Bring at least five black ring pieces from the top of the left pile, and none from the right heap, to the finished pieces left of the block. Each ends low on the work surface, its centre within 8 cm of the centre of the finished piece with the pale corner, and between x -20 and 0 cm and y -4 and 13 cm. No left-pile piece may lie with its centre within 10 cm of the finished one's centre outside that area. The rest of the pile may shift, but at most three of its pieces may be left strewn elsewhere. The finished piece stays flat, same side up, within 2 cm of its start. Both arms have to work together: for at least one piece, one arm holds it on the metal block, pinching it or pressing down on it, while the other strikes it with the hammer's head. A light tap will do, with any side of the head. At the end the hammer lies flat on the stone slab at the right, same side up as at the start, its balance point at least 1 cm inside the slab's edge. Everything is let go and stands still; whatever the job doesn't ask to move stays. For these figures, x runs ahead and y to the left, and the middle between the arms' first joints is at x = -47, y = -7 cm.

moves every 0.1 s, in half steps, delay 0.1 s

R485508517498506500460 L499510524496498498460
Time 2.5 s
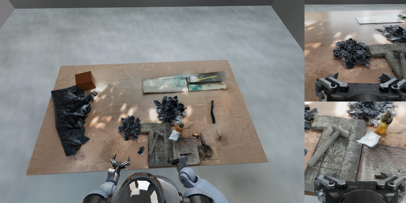C560 R544819311488584552598502519104e612738212 L444813312513555582599498486104e425744168

R470518537494512500460 L498520548492494496460
R443528567490522502460e413622562 L496528590486490491460e476586589
R428538591488530501464e384636595 L497542616480488489460e472604625
R417538604490532502476 L494538636482490489467
R417544602488532501488 L496542636483488487480
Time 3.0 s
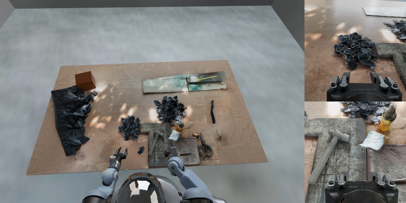C560 R530827328499589546600503496042e591760226 L443823333511567573599488496035e420759189

R420546596486532503500e372564624 L490542636482488489493e434558671
R424548595486532501500e392534635 L490544632480488489500e377524685
R440540587488526497500 L487546614480492495500e404506668
R443536569488522499500 L493536600484494495500
R466528546492518500500e462490580 L495526566488496497500
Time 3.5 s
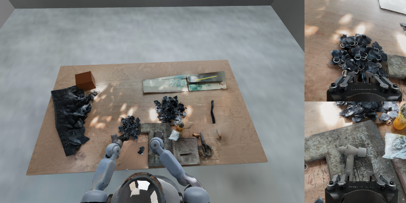C560 R511837350508594534595503470040e562773251 L442834363512577562597478509029e409769225

R479518531494512500500e495484568 L492518546492496500500e483494565
R499508518 L497512520
R498502506 L498504508
hold
hold
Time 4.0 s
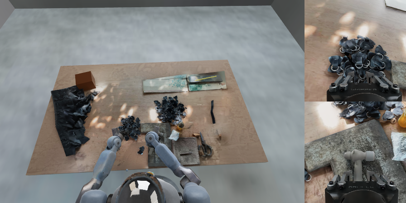C560 R509839354510594532594502465040e558771261 L441836368511579560597478511029e407769238

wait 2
R502518504510500496500 L501510512
R504536508520500493500 L501520526500498502500
R510554502514498493500e528494501 L502530534
R512558509510498492500e523492515 L506534536500498502500e484488551
R515538521508500494500 L503532528e474482547
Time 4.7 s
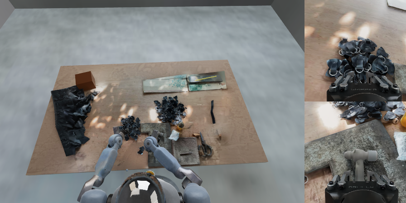C560 R509848357514589543594502465040e561771260 L442841375510579560597478513029e408769243

R507528512 L499528522
R506512510500500500460 L501522512
R502504504500500500460 L502514508e483488521
R500502502500500500473e513492517 L502508506e475484519
R500502502500500500483e515490519 L496504504
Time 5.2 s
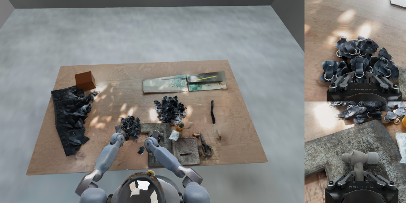C560 R510851358514589543593502464018e562770263 L442846378509580560597479513029e404766250

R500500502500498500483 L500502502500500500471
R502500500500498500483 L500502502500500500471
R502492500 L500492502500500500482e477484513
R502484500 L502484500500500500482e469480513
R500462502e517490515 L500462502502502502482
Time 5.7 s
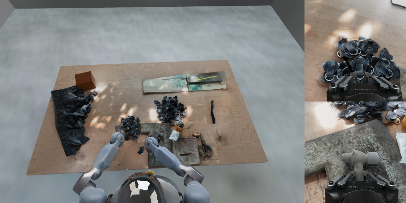C560 R511851357514589543594502466018e564769265 L441845378508580559597480514019e400763252

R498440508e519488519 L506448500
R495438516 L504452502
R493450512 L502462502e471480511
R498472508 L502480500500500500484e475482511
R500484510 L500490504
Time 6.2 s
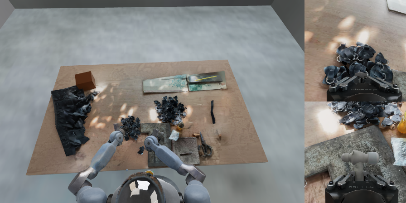C560 R510842357514589543594502465018e566768266 L441836379508580560597480514000e396760253

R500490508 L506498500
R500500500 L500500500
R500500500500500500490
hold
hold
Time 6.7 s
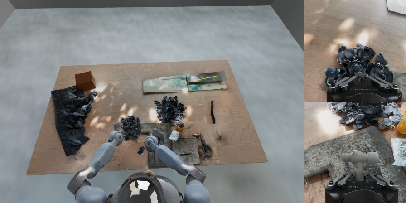C560 R511842357514590542594502465018e566768266 L441836379508580560597480513000e395760254

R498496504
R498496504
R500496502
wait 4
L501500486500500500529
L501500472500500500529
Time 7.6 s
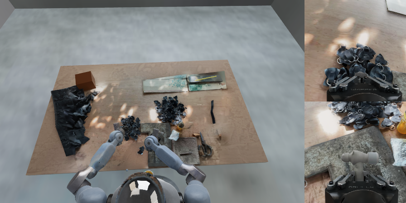C560 R510842357514589543594502466018e566768266 L441836378508580560597480513006e393759252

L502502452500500500522
L503500442500500500505e465482466
L504502452e465480476
L506500466
L507500482
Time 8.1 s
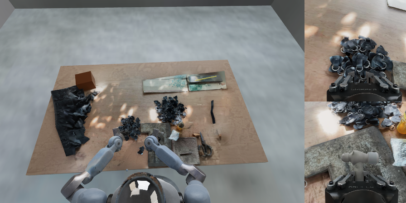C560 R511842357514589543594502466018e566768266 L442836367508580560597480513028e389757247

L502502494
hold
hold
L499500512498490500500
L497500526494482502500
L496498554490466506500
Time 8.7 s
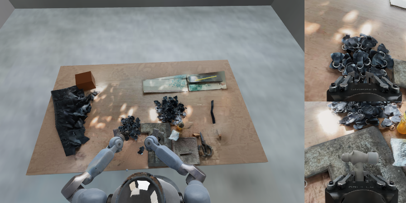C560 R511842357514589543594502466018e566768266 L442837368504581558596481520028e393759250

L489498574488454509500
L499496576488456507500e596520596
L493498568488460507500e584502596
L492498550492472506500
L497502532496482504500
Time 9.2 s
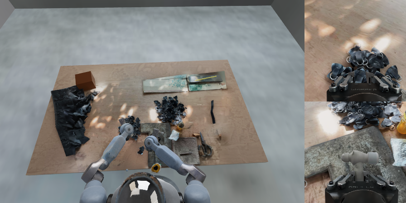C560 R511842357514589543594502466018e566768266 L440836384480586546584492553028e412763267

L489504514498490502500
L498502504
hold
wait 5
L496508506500492500500
L491516514500484498500
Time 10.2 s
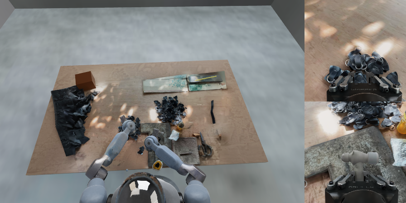C560 R511842357514589543594502466018e566768266 L438838386476587544580493559028e417763273

L489526520500482498500
L483530523502480500500
L485532519500488500500
L487532515e501484526
L487524511e491486520
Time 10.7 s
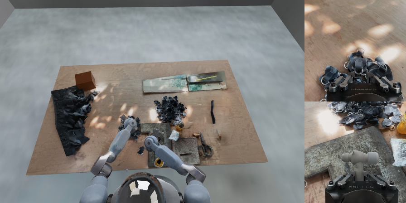C560 R511842357514589543594502466018e566768266 L436845391473587541572490568028e423762277

L490516508
L496508504
L500504502
L502502500500500500472
L502500498500500500472e488492505
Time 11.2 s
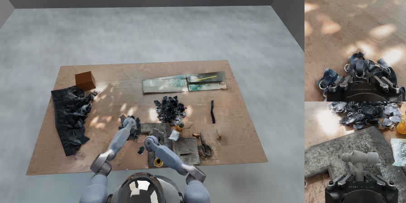C560 R511842357514589543594502466018e566768266 L435847393472587541572491568019e421760280

L500484498500502502481e480490505
L498466500500502502481
L506450502502502500481
L506440504
L506462504
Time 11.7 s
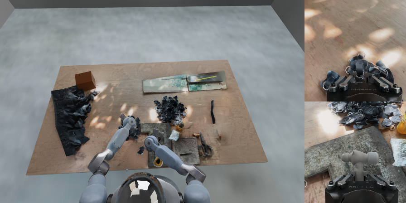C560 R511842357514589543594502466018e566768266 L434838392471586541573492568020e418759280

L504486504
L502500498
hold
hold
hold
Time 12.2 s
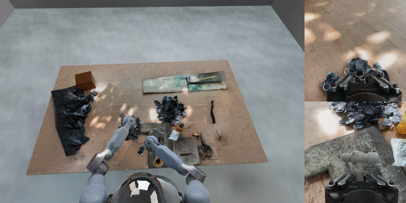C560 R511842357514589543594502466018e567768266 L435837393472586542573491568020e417759280

hold
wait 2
R500498500500490496490 L512500493498510500490
R500498500502478492490 L525500485496522502490
R500494502505464488490 L541502472496538502490
R502492500505456484490 L556502463496550504490
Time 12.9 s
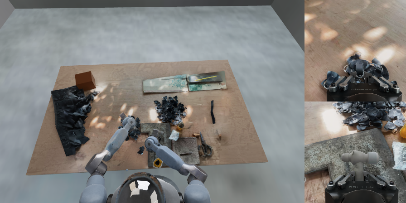C560 R511841357512588545598497481018e571766268 L439837390477587544583494556020e413758278

R502488500505452482490 L558504457494552504490
R500488500505452482490e556460537 L562502457494554504490
R500488502505452482490e558452545 L560500459496554504490
R502488504505450480490 L560502459496554504490
R500488502507452482490 L560502457494552506490e451458520
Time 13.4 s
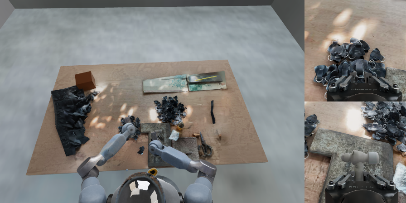C560 R511839357504585553595480525018e585756275 L455838378497589546600499510020e402755274

R500490498505452482490e548438548 L556498459496552506490e452448532
R502490498505452482490e545428558 L556496465496556506490
R504486508507452482490 L556500461494554506490
R504488504505452480490 L556500461496552506490
R504490500505452480490 L552502462496554506490
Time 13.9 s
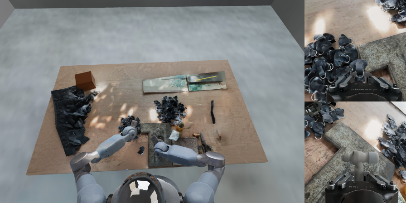C560 R511837357493583555570464562018e595741286 L471838366514591538593501462020e395743282

R504488502507452482490e522418555 L550506462496554506490e495418572
R506490502505452482490e513410561 L548506464496554508490
R506486508507452482490 L546512464496554508490
R506486508507452482490 L550516464496552506490
R506490502505454482490e494422546 L544520466496550508490
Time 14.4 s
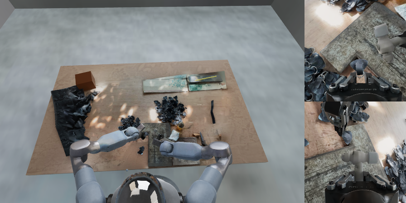C560 R511835356482583553528453584018e599723297 L485841355527594523563501422019e397728297

R504488504505456482490e486420549 L546518468496550506490e553446562
R502488510507462486490 L539518476496544504490e557444561
R502490508504470490490 L523518485498540508490
R504496502502480492490 L521526485500524506490
R502496506502486494490e481464523 L527530483502510502490
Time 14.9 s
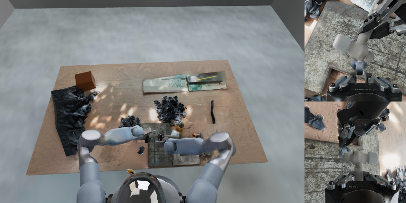C560 R512833356476584548496449586018e597709305 L496846347529595509530500405019e408719308

R498498506502492498490e479470523 L521530483e533500514
R500496510 L515522487e531490515
R504498508 L500510502
R500498506 L498504504
R500498506 L498504504
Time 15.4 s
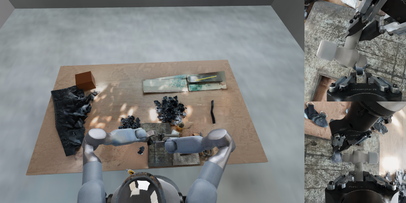C560 R512833356475584548492449586018e595705307 L499850344529595509529500404019e414719310

R500498506 L498502504
R498498504 L498502504
L498502504
L498502504
L498502504
L498502504
L498502504
L498502504
L498502504
L498502504
R502556500 L498502504
R502610502 L498502504
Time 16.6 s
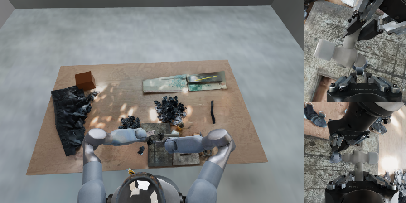C560 R511835358473583549493447585018e595705308 L499850344529595509529500404019e414719310

R510532492 L498502504
R512422495 L498502504
R498476506
R490588498
R511542478494500496490
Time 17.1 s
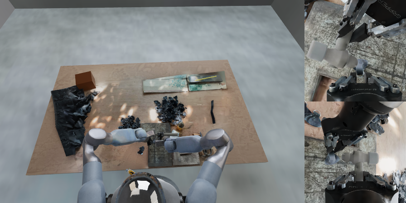C560 R510843358473583549493448585018e593706308 L499850344529595509529500404019e414719310

R517422489
R494410508
R486466499
R503508484
R504508490
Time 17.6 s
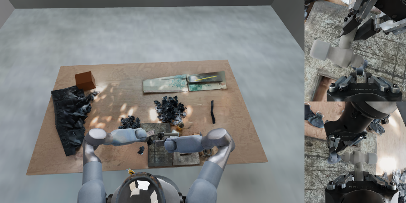C560 R511832357475584548492448585018e595704308 L499850344529595509529500404019e414719310

R504504494
R504504494
R504504494
R502502496
hold
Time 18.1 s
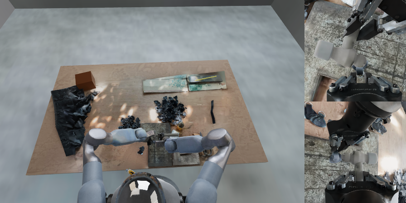C560 R512833357475584548492449586018e594706308 L499850344529595509529500404019e414719310

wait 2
R502564502
R502628504
R508534496
R510404500
R492400510
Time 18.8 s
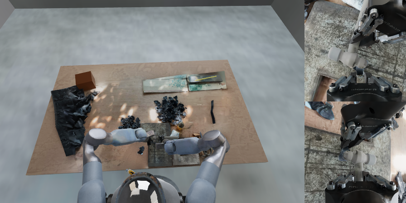C560 R515838356477585547492450586017e592711308 L499850344529595509529500404019e414720310

R480460503
R496504490
R500502496
hold
hold
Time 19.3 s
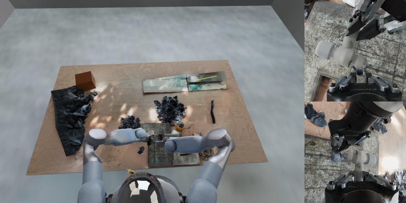C560 R512833356475584548492449586017e597703306 L499850344529595509529501404019e411718309

R520502493498498504490 L494476490500500498490
R543502482494496506490 L489454479500500496490
R586508466488494509490 L465456434500500490490
R606508455483490513490 L445472391503502486490e398468459
R626512452481492513490 L430494365499502486490e398476447
R624510454483492513490 L436500365499504486490
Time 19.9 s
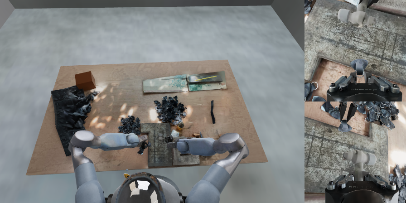C560 R532835346462586535490459591017e609697297 L485844329535593513530502405019e396714303

R616510459485492511490 L453522398498502490490
R608512463483494511490 L468544416496502494490
R583528474488496509490e524512465 L486538451
R569544483494496506490e509528482 L491532470
R541550486 L502514490498500500514
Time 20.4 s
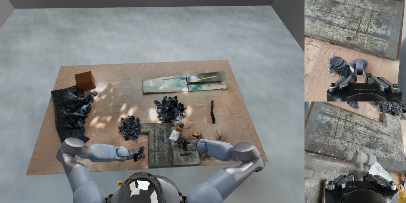C560 R555840337451584522488469594017e618696286 L476852313540591513529501404019e386716295

R526550493 L504506492498500500510
R508534498 L508500496498500498508
R506522498 L508498496
R504512498500502500518 L508498494
R504510498498502498518 L508496494
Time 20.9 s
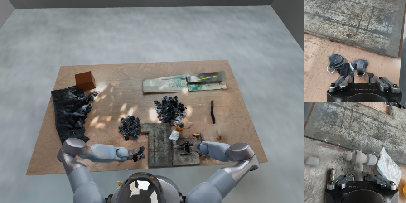C560 R558848336451584522488468594018e617701287 L475853313539591513530501404028e386717295

R502508496498500498515 L508498496
R502506494498500500505 L506498496
R504506492 L504498498
R504504492
R502504494
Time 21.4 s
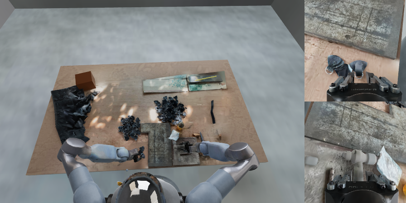C560 R558848336451584522488469594033e616701287 L476853312540591512529500404028e386717295

R502504494
R502502496
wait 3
R504490500 L498484506
R506480500 L495466512500500502500
R510454502 L484440543500498506500
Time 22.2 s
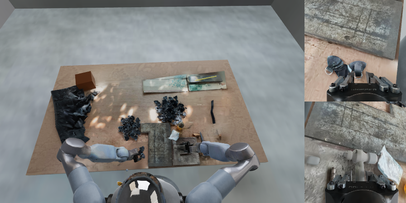C560 R559847336451585521489470595034e618699285 L476850313539591512529500404028e386714296

R512436501 L479422567500496508500
R522420507502500500540 L469442607502496508500
R528414505502498500540 L462470624500496508500
R532424507502500502540 L450492640502494510500
R526438507502500502540e527480441 L449496644502494510500
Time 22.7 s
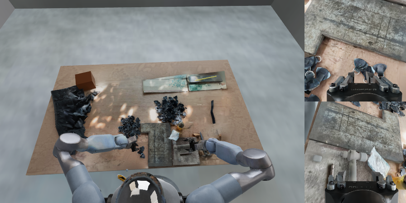C560 R567828336451585521489469595075e625689274 L469839336533594510532499405028e387705300

R518460505500498500528 L448500638500496510500
R510472508502500500515 L448498638502496510500
R502484506 L452498622504494508500e539506526
R500494502 L457500602502494508500e537510522
L469502571500496506500
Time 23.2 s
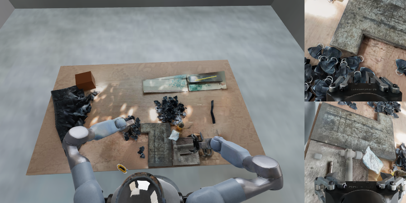C560 R570823337452585522488469594102e628687267 L459839364527596509535499406028e396703307

L480500551
L487500525
L492502510
L496502502
L496502502
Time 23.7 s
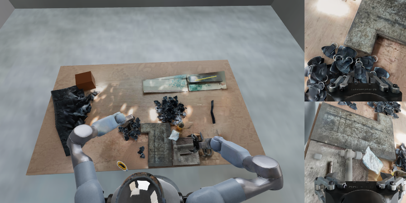C560 R570822337451585522488469594102e628687267 L456839371525596510536500407028e402706309

L496500504
L496500502
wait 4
L504506504492500498500
L512514509486500495500
L513520517482498493500
L511526515480498493500
L505534516490498498500
L503538512
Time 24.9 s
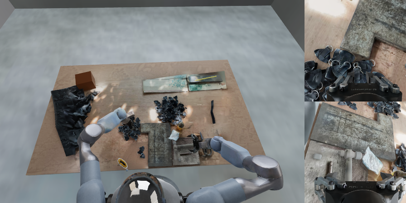C560 R570822337451585522488469594102e628687267 L461843373530595496535485408028e412712312

L504530500
L504520498
L502510498500500500496
L502506498
L502502500500500498472
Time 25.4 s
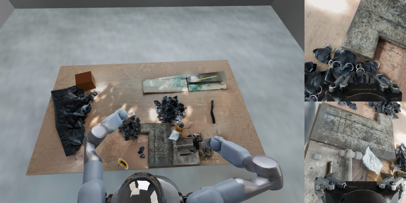C560 R570822337451585522488469594102e628687267 L461848373530595496535485408026e416717312

L500500500500500498474
L500490498500498500481
L500482498498498500481
L504462500500500498481e474480499
L504448502e466470496
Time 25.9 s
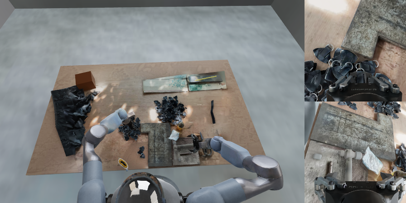C560 R570822337451585522488469594102e628687267 L460845372530595496536485408019e414714312

L508450502
L510460502
L506480500
L504492500
L504498500
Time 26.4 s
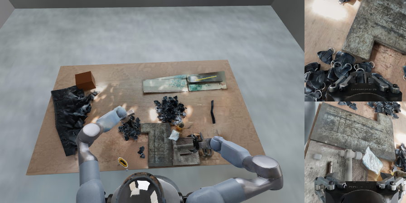C560 R570822337451585522488469594102e628687267 L461838373530595496535485408019e408709312

hold
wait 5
L505500472502508498490
L510502446504514496490
L521504399504526494490
L528506367506536492490
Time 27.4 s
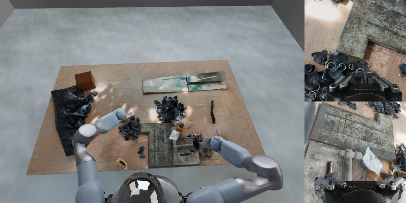C560 R570822337451585522488469594102e628687267 L462838364532595497526488404019e402707309

L533506347508540490490
L533504345509540488490e434498457
L533504343507540488490e440506455
L539504348507536488490
L537518358506534490490
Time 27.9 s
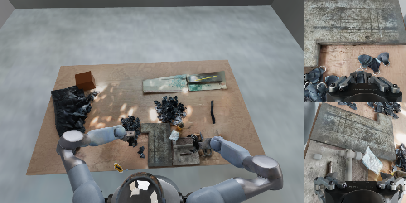C560 R570822337451585522488469594103e628687267 L469839329538592494491498400019e388706300

L528534365504532490490
L517550399500518496490e493544482
L509558428e501552484
L510544460
L505532478
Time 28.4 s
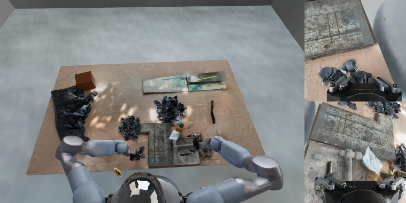C560 R570822337451585522488469594103e628687267 L473850306540591490477500403019e386712296

L500518492500500500514
L500508496500500500510
L500504500500500500508
hold
hold
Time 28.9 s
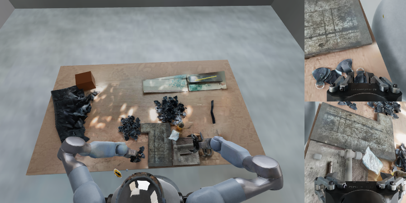C560 R570822337451585522488469594103e628687267 L473853306540591491478500402028e386714296

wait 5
L498484506502502500500
L495466514
L488440545506504502500
L483424573510506504500
L477442609512506505500
